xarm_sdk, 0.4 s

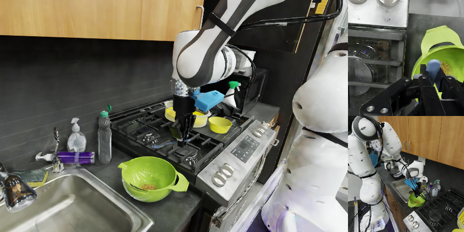R 356 10 174, -7 -2 -100, -11 99 -1, 15. Camera 17 528 522, 55 -74 -38, -77 -63 11
arm.set_servo_cartesian([355.9, 10.2, 174.1, -179.6, -4.4, -173.5])
arm.set_gripper_position(147)

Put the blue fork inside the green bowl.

arm.set_servo_cartesian([359.1, 67.6, 143.4, -180.0, -3.3, -175.0])
arm.set_gripper_position(4)
